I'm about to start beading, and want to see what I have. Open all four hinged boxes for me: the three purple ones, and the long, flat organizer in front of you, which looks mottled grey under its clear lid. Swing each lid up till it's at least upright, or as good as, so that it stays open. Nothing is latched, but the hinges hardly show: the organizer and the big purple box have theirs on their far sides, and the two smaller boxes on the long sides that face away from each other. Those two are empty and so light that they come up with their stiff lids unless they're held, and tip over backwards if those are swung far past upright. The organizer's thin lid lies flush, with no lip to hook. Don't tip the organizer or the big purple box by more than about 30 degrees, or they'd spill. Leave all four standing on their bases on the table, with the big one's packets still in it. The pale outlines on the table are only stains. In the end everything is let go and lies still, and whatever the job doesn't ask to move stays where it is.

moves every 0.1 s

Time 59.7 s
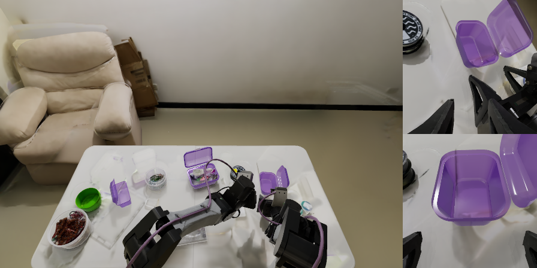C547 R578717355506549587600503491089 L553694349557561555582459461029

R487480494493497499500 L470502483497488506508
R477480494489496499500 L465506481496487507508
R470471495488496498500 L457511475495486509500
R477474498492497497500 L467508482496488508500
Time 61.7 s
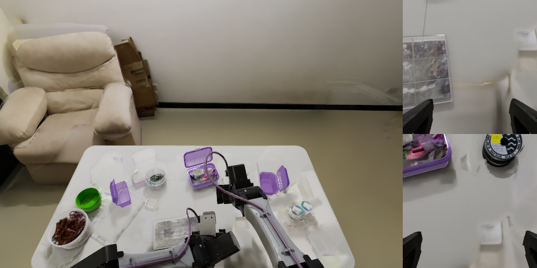C547 R530692347498586551600499506089 L510706314511577562598483504065

R476490493492501499500 L459516483499486511508
R473493491491501498500 L456518483499486511508
R463491492489500498500 L450522478498485513500
R472491494493500499500 L457516484499487511500
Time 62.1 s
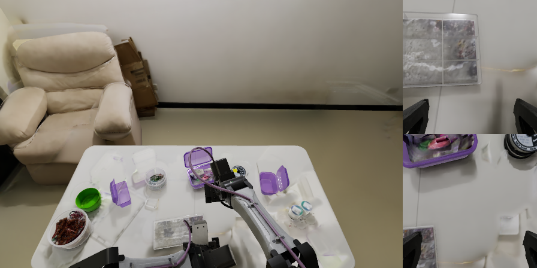C547 R519691346498591542600499508089 L502711307501580561598488513072

R475493493492501499500 L458515485500487511508
R473496491491501498500 L456517483500486512508
R463497492490500498500 L451521479499486514500
R472497493492499499500 L457516485500488513500
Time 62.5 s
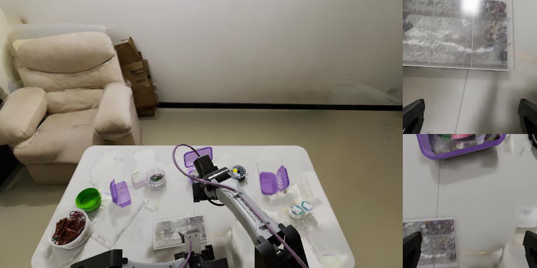C547 R509691344498595533600498510089 L494716301493581559597493522080

R475500492492500499500 L466509493501490511500
R472503491490500499500 L475503498501493510500
R461505492489499500500 L479501500502495509500
R458513490487498500500 L480501500501496510500
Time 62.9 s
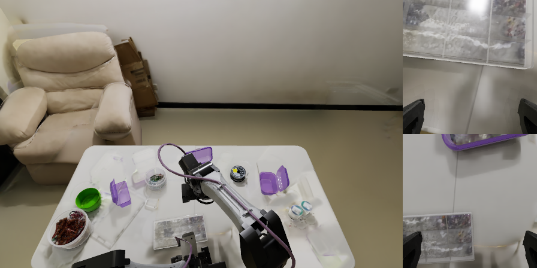C547 R498693343500597523599498511089 L492718300490581558596493527080

R462517489487498501500 L480501501501497510500
R468518489487499501500 L480501501501497511500
R477512490490499501500 L482500501501498509500
R483511492492499501500 L487499500501499507500
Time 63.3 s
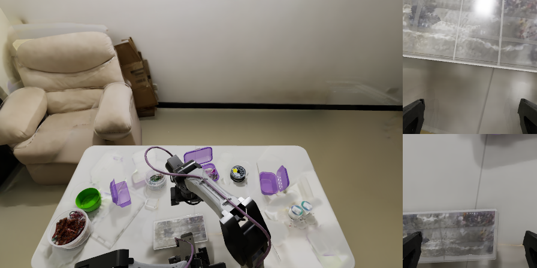C547 R489701341500599511599498512089 L488718300484580558596498528080

R489511493493498501500 L491498500501499504500
R491513495494498501500 L495499500
R491513495494498501500 L497500500
R491509496495498501500
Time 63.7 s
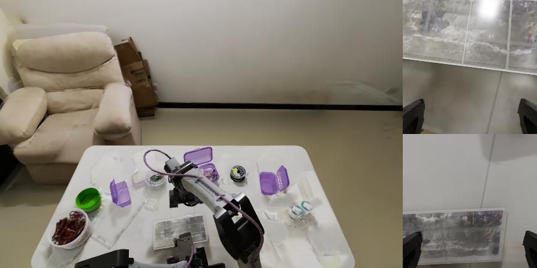C547 R487706340501600505599498512089 L486718300481579559596501529080

R491506497497498502500
R491504498497497502500
R491503498498497502500
R491505499497497502500
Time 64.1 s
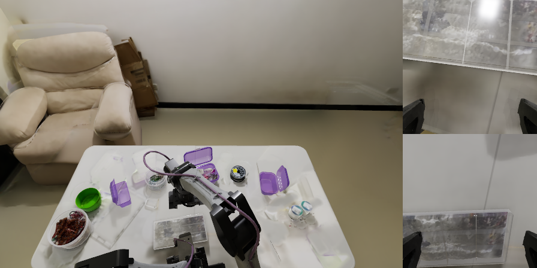C547 R487709340501600502599498512089 L486718300481579559596501529080

R492505499498497502500
R492502499499497502500
R493498499500497502500
R494497499500497502500
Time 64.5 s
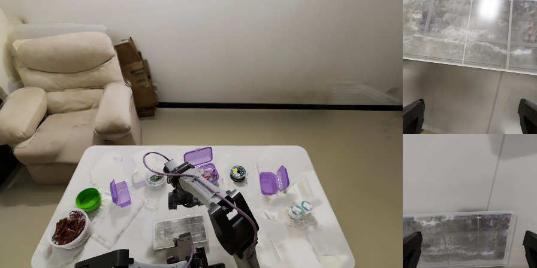C547 R486710340501600500599499512089 L486718300481579559596501529080

R494497499500497502500
R494497500500498502500
R494497500500497502500
R495497500
R497498500
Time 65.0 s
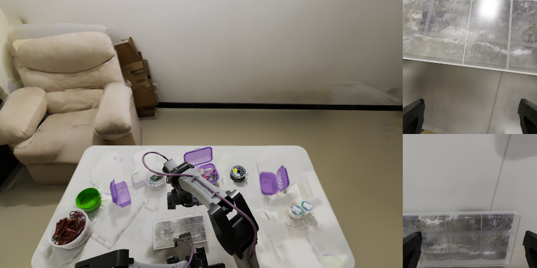C547 R485710339500600500599500514089 L486718300481579559596501529080

hold
hold
hold
hold
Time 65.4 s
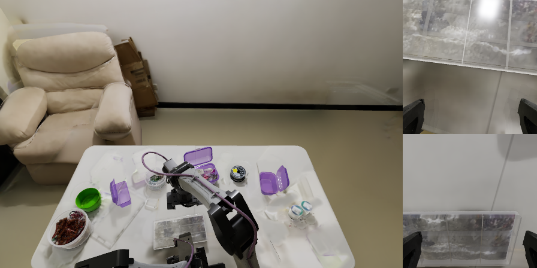C547 R485709340499600500599501515089 L486718300481579559596501529080

hold
R502513499498501499500 L503508503
R504526498497501499500 L505516506499500501500
R504537497496501499500 L505522507
R505540496495501498500 L505521508
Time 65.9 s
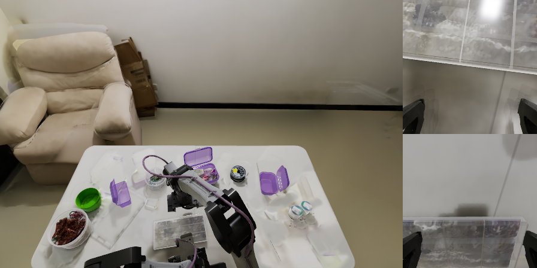C547 R485716339501600497599500515089 L487723301479579558595503530080

R504533498496500499500 L506516507
R502523499 L506512507
R503517498 L505511507
R504514497 L503508509
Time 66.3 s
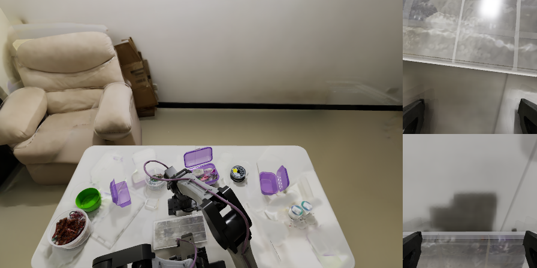C547 R484723338501600495599500516089 L487727303480579558595502530080

R505513496 L502506511
R505510495 L500505511
R505507495 L498504510498502501500
R505505495 L498504508497502501500
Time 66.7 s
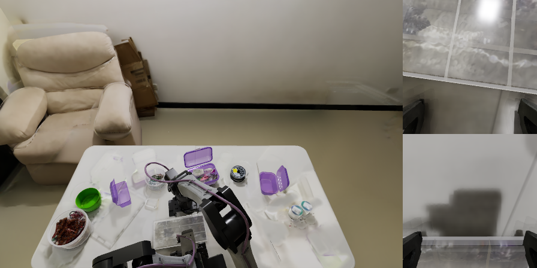C547 R485725338501600495599500516089 L487727307481578560595500530080

R505504496 L499504507497502501500
R505503496 L498504506497502501500
R505503495 L498503507496501501500
R506503494 L498503505496501501500
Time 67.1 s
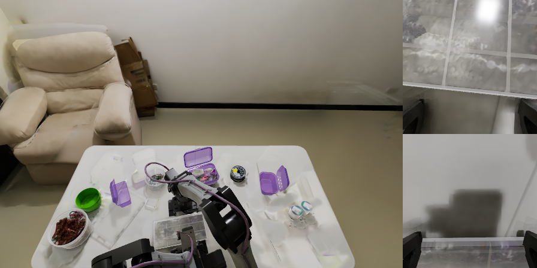C547 R484725339500600497599501516089 L488727309481578560596501529080

R507502493498502498500 L497504502497501501500
R507501491497502498500 L497504501497500501500
R507499490496502498500 L497504501
R507499490496502498500 L497504501
